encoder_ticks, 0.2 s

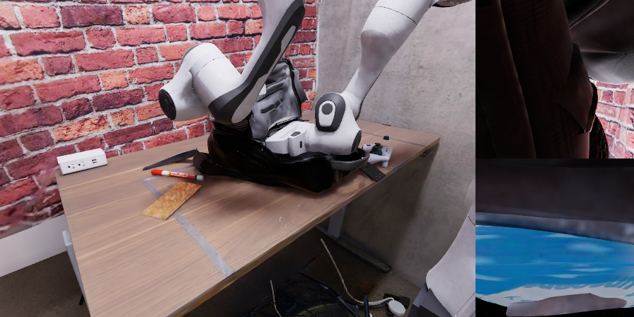R joints 32 41 2 -114 -154 119 26, 607 96 109, 97 21 -11, -22 97 -11, 78. L joints 0 31 20 -111 -92 78 -6, 606 216 270, 20 -98 0, 96 19 -20, 13. Camera 36 715 377, 71 -58 -40, -63 -77 0
2415,2515,2074,750,291,3400,2349,78,2047,2402,2272,786,1002,2939,1984,13

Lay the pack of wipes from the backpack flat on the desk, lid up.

2436,2563,2043,814,281,3408,2365,78,2047,2402,2272,786,1002,2939,1984,10
